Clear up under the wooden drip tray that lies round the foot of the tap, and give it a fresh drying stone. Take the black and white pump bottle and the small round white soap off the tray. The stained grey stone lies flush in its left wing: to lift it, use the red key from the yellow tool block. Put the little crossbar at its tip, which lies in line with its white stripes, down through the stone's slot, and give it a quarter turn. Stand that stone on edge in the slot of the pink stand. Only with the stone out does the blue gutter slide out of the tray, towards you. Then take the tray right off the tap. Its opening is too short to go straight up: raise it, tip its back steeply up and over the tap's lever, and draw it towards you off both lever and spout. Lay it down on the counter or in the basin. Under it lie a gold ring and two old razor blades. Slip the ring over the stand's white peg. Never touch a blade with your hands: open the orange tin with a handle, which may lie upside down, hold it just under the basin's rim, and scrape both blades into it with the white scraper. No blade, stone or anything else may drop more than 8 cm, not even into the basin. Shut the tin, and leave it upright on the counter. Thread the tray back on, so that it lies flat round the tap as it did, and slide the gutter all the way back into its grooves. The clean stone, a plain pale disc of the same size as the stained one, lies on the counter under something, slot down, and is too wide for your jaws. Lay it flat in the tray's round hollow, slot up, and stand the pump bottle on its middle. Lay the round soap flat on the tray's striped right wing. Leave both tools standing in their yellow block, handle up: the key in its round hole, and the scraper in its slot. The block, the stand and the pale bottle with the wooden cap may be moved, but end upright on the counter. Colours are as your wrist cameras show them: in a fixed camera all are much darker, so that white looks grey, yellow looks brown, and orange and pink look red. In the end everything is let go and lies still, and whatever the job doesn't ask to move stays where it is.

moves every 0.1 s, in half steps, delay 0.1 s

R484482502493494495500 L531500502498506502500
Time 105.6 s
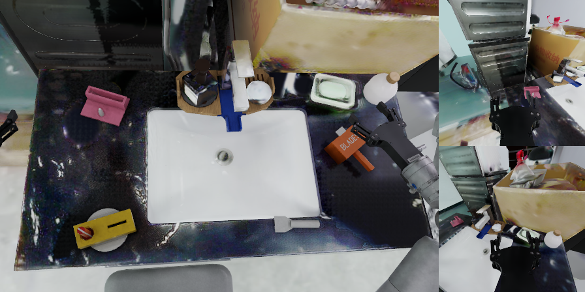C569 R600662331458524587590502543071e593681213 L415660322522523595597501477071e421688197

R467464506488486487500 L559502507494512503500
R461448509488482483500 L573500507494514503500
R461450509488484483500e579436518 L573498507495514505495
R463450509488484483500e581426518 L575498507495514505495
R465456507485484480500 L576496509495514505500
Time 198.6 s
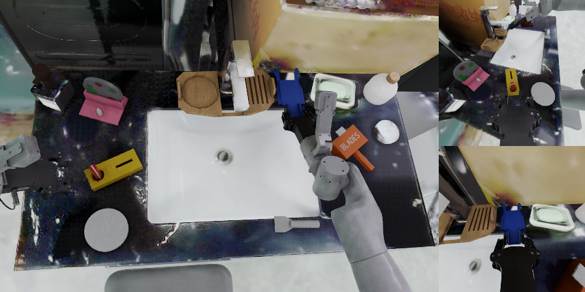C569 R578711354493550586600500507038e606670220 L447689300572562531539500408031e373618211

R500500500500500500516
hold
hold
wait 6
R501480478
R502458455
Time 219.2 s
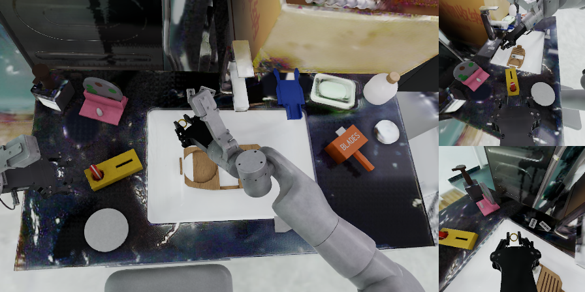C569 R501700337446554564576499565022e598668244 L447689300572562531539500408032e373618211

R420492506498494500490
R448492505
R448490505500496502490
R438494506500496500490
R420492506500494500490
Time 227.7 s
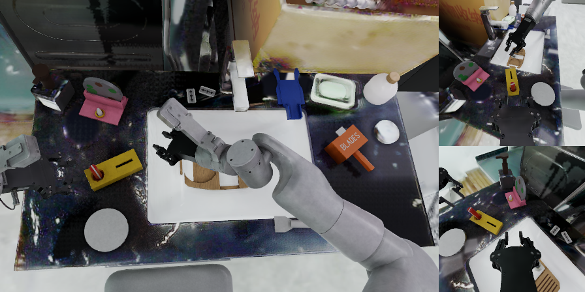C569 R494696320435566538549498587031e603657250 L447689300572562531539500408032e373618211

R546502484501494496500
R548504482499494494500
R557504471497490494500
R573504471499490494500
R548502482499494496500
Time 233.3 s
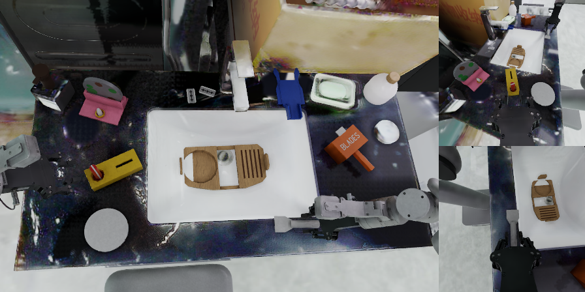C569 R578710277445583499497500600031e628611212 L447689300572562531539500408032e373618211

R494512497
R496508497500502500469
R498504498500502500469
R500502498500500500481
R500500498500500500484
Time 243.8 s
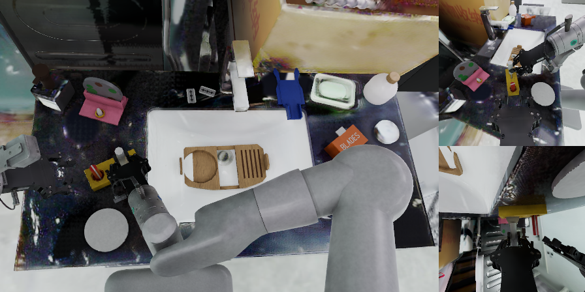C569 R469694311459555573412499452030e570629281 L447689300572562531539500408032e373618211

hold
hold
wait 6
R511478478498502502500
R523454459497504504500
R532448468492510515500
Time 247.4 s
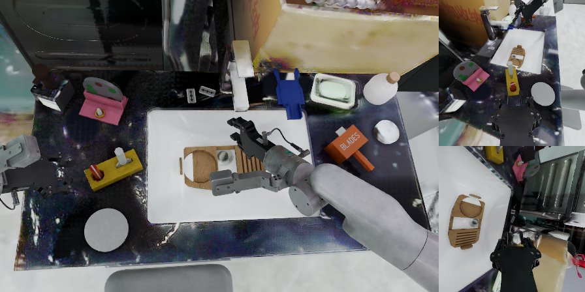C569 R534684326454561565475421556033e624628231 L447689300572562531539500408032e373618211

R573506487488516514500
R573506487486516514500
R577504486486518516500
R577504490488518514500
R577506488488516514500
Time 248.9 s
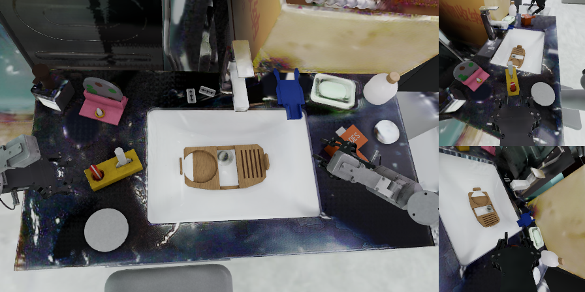C569 R585686316452562562536449578033e627609204 L447689300572562531539500408032e373618211

R565514488488514514500
R563516488486516514500
R567520487482518518500
R557518489486514514500
R555520491487514512500
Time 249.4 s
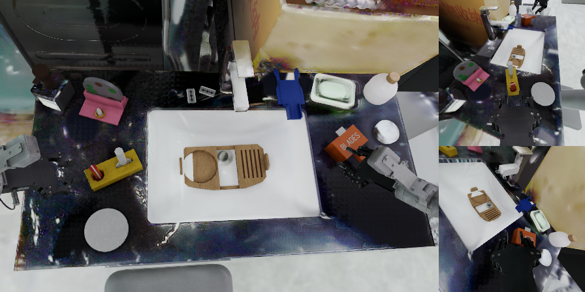C569 R602689313452563561553466577033e627608203 L447689300572562531539500408032e373618211

R549522492486516516500
R549522492488514514500
R528514494493506507500
R522512495493506507500
R522512495493508507500
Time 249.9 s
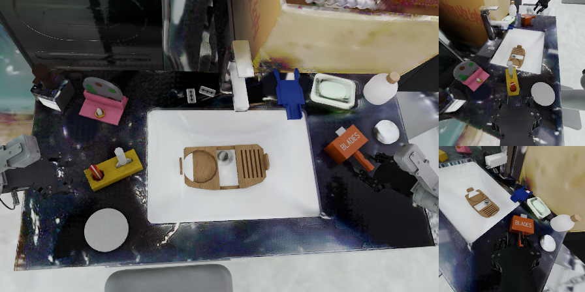C569 R611692312452563560564478574033e627609205 L447689300572562531539500408032e373618211

R526514495493508507500
R520512496493506507500
R516512496495504505500
R512510497494504503500
R512508497496504502500
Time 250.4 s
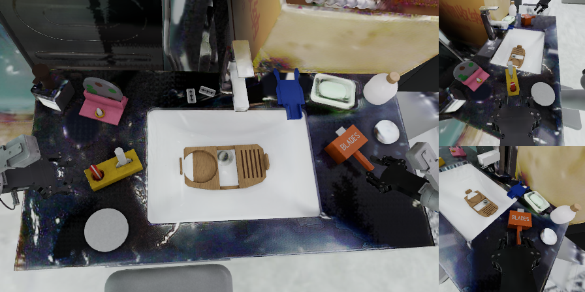C569 R616695311452564560569485571033e627610206 L447689300572562531539500408032e373618211

R512508497497502504500
R512508497495502505500
R506506499
R500504500
R498502500
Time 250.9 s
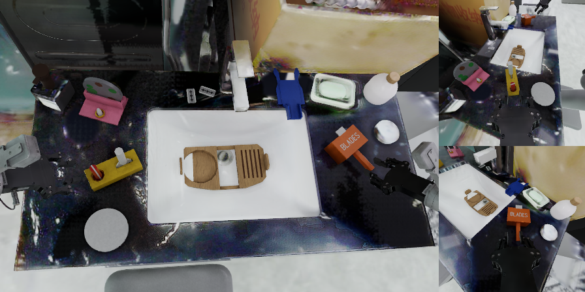C569 R618696311452564559570488570033e628611207 L447689300572562531539500408032e373618211

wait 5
R514506496497504504500
R524510495495508507500
R526512495493508507500
R518510496495506507500
R516508498497504504500
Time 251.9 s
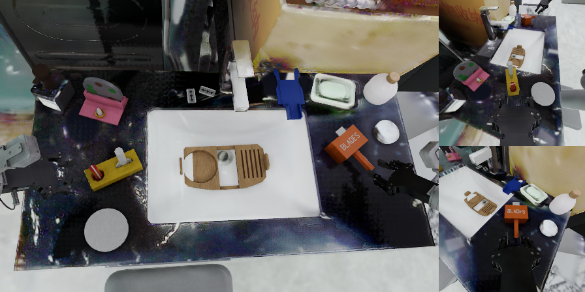C569 R622697310451564559574495567033e628612208 L447689300572562531539500408032e373618211

R514508496496504502500
R514508496496504502500
R514508496497504504500
R514508496497504504500
R508506497
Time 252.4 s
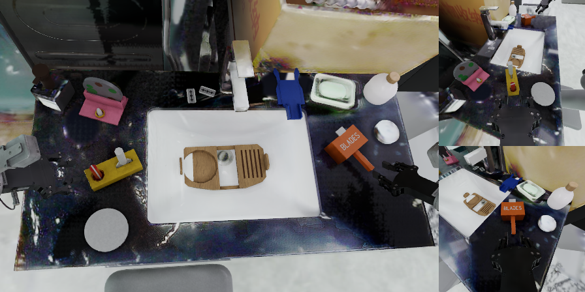C569 R626698310451564559577499564033e628613209 L447689300572562531539500408032e373618211

R502504498
hold
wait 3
R491514509
R484524516498500500500
R484526514
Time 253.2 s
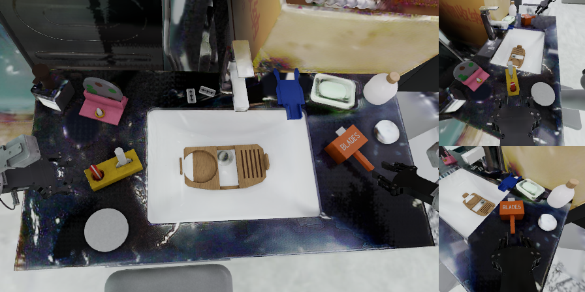C569 R624701311451564559577500564033e628614211 L447689300572562531539500408032e373618211

R490518513
R491516511
R491514509
R495510507
R497508506
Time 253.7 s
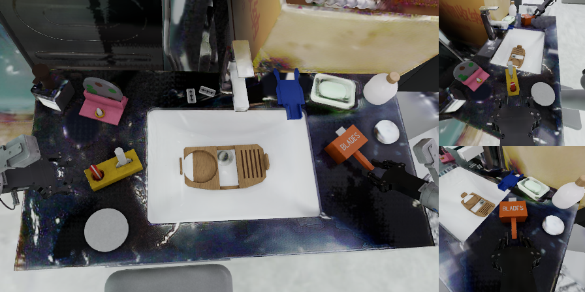C569 R622705313451564558577501564033e628617213 L447689300572562531539500408032e373618211

R497508508
R495508509
R495508509
R497506506
R498502502500502500467
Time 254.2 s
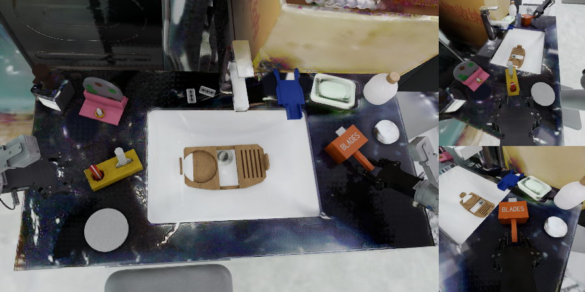C569 R620707315451564558577501564033e628618215 L447689300572562531539500408032e373618211

R502500500500502500467
R502500500500500500479
R502500500500500498487
R502498500500500498487
R500498500500500500487
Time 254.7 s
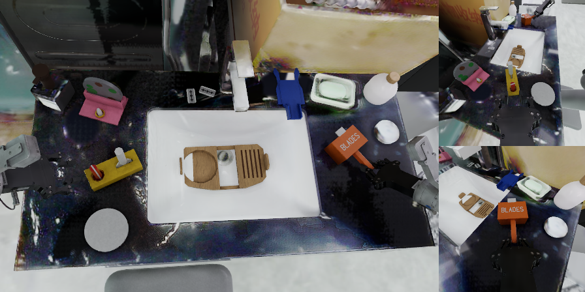C569 R620707315451565559577500563014e628618215 L447689300572562531539500408032e373618212

R502500498
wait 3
R500480500 L529500492502502498500
R500462500 L559498485501504494500
R501448504 L576500476501506492500
R501460506 L550502482501504494500
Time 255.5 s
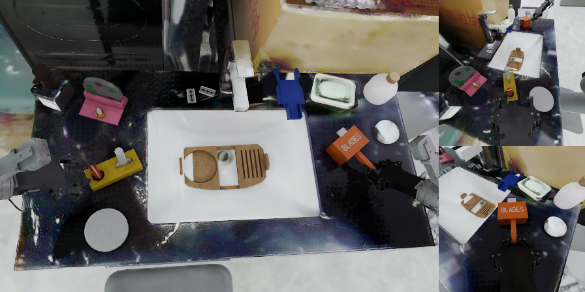C569 R620702314451565558577502563014e628617213 L456689299574559531538501408032e374618213

R477472509502490500490 L550502480499504494492
R453476512502480500490 L562502480501504494492
R442472519504478501490 L575500474501506492494
R460480515502486502490 L550502482501504494500
R458488515502484500490 L548502484501506496494
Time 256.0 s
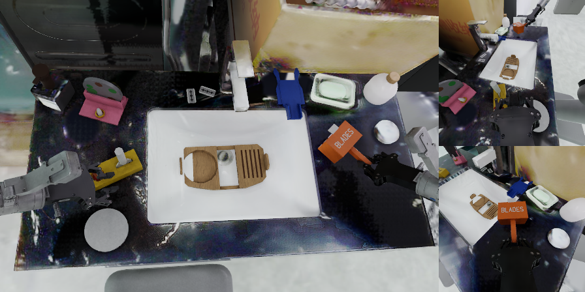C569 R612698316444565551569501573014e628617214 L470688294578555529535500406024e374619218

R443492515502478500490 L562502484501504494495
R430492519502476502490 L576502480501506492500e509518537
R453492514502484502490 L550504484499506494500e507518521
R453490508502484502490 L549506492499504494494
R444492503502478500490 L563506500503504494494
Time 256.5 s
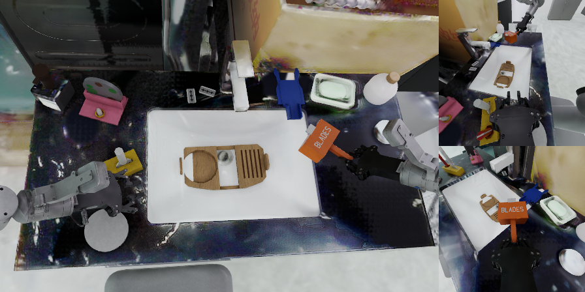C569 R600698317437566541556502583014e628621218 L483689292582550528532500405018e377621226

R430490503502474502490 L576506498503506492500
R452490506502482502490 L550506498501504496500
R455492498504482501490 L547508506501504496500
R446492487504478501490 L559510517501504494500
R433492482502474502490 L573512517501506492500
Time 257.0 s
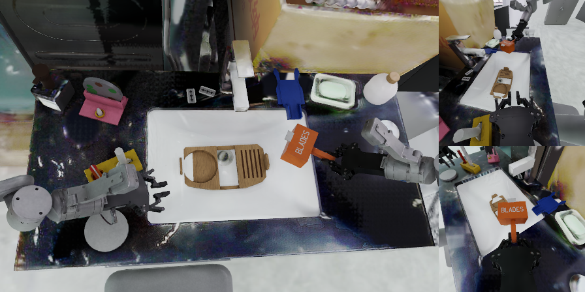C569 R587698315430566528539502592014e627624222 L498691294586545526529500404014e382625238

R453492492502484502490 L548508510501504494500e524530533
R454490486502484502490 L546510512501502496493e524534529
R446492471502478500490 L557514521501502494493
R437492466502474500490 L567514520501506492500
R455492479504482501490 L546510514501504496500
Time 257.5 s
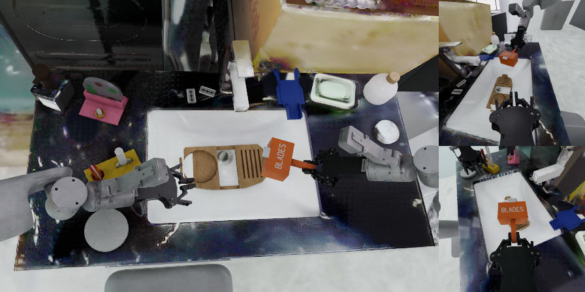C569 R574698307426566514521502598014e627625223 L513693298589540523525500403005e390632249

R462490485504486501490 L538508513501502496496
R465494482502486500490 L536506514
R467492482502486502490 L536506512499502496500
R472492489502490502490 L527504509
R477494491502492500490 L523504507502502498500e515522506
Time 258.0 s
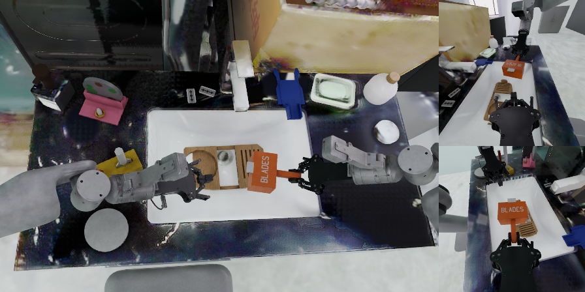C569 R566698303425565507510501599014e627625224 L521695301590537522524500403000e397636255

R481494492502494500490 L519504506e513520504
R485494496502494502490 L515504504
R487494496502494502490 L515502504500500498500
R485496496 L513502506
R485496496500494500490 L513504506500500498500
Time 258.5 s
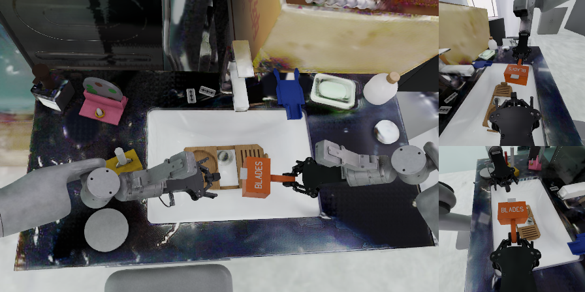C569 R563697300424565504505501600014e627625224 L525696302591536522523500403000e400639257

R488496498 L511502505
R492494501 L506500501
R497494504
R499494504
R499494504
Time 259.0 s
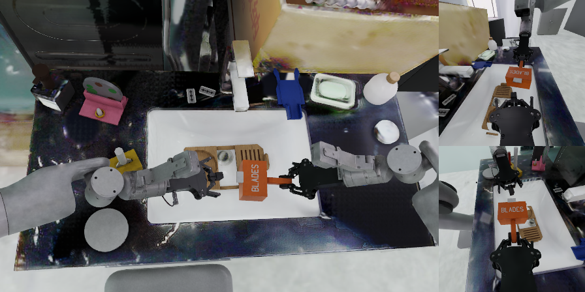C569 R561697299424565501503502600014e626626225 L526696302591535522523500403000e401640258

R499494504
R499494504
R499494504
R499494504
R501496504
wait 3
L520506499
L540510497498502500500
L546506494
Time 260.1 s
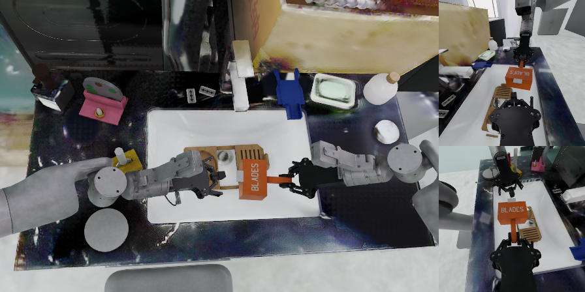C569 R561697300424565502503501600014e626626225 L530697302591535521523500403000e403640259

L542502499
L526490499
L510478497
L500470500
L500470500e489496495
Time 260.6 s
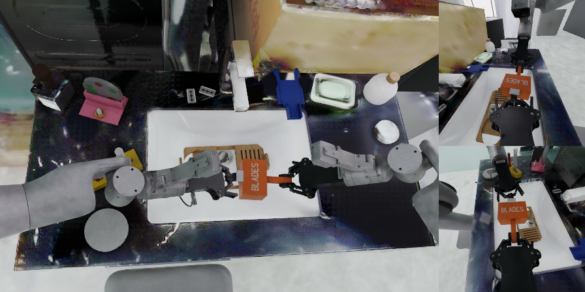C569 R561697300424565502503501600014e626626225 L536694302591535520522499402000e407641262

L506464499e494498497
L514458498
L522456497
L528456498
L534460496
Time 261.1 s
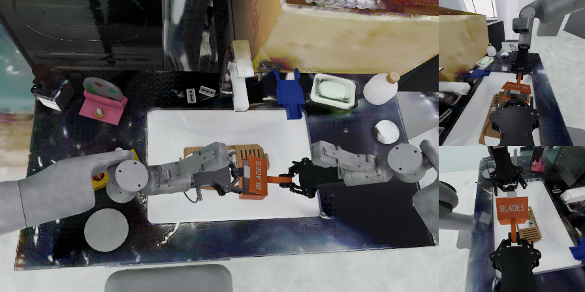C569 R561697300424565502503501600014e626626225 L540684302591536521523499403000e408639263

L538464497
L544470496
L546474496
L544480496e534514512
L540486499e532516510
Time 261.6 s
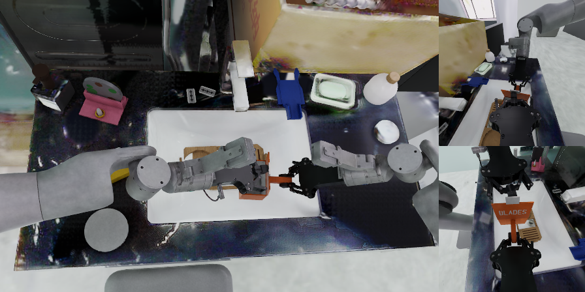C569 R561697300424565502503501600014e626626225 L550677302591536521522500402000e414638267

L528494498
L502496500
L482498500
L478498499
L482498498
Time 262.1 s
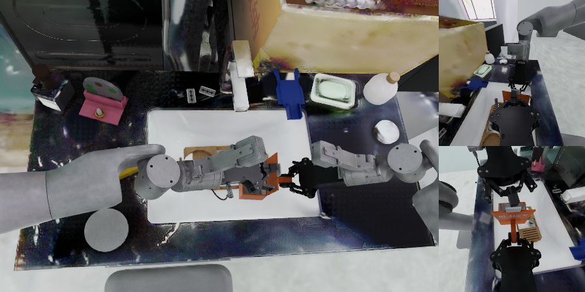C569 R561697300424565502503501600014e626626225 L551676302591535521523499403000e415639267

L486498498
L486496498
L486496498
L486498500
L492498499
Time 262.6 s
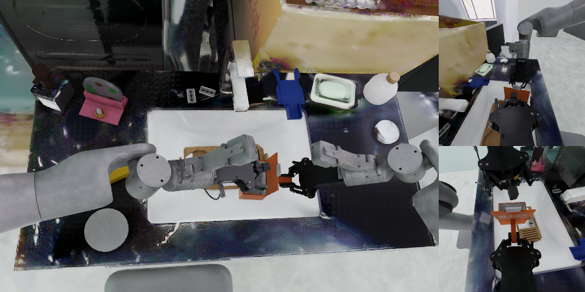C569 R561697300424565502503501600014e626626225 L547676302591535521523499403000e413639266

L496498497
L499500496
hold
hold
L470494502499496506514
L440486504497492510508
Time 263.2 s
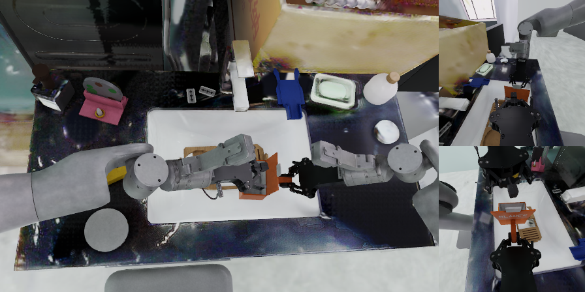C569 R561697300424565502503501600014e626626225 L545676302590537521523499403002e410637265

L427480509498492512506
L450486504497494508500
R489506505500510500490 L450486504497494508506e465490476
R475510511500518500490 L436486504498494512506
R469514506500520500490 L426482507496492513505
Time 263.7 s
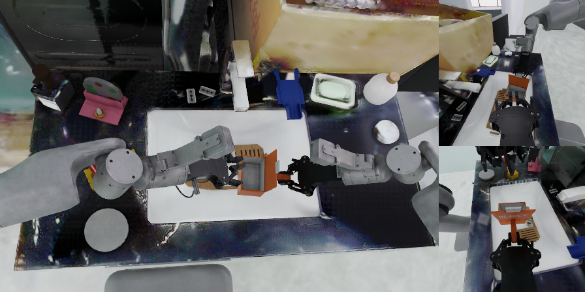C569 R559697302424565508510500599014e627625224 L529672304585547526530498405012e400632259

R478512501498514500490 L450484504497494508500
R480512499498514500490 L450484504499494508507
R474512505498520500490 L438484504497494510507
R470514504498520500490 L426480507498492512505
R480512501498514498490 L450486504497494508500e474496473
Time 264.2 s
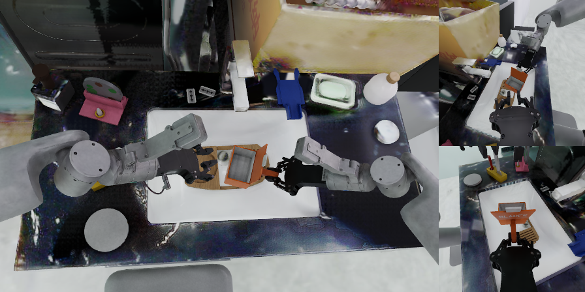C569 R553700305427565521528500596014e627624222 L514669305578555529536498407019e391627252

R478512501498514500490 L450486504497494508507e476498473
R475512507500520500490 L440488502495492511507
R470514504498520500490 L428482507498492512505
R478512499498512500490 L450484504499496508500
R476512501498514500490 L448486505497492508507
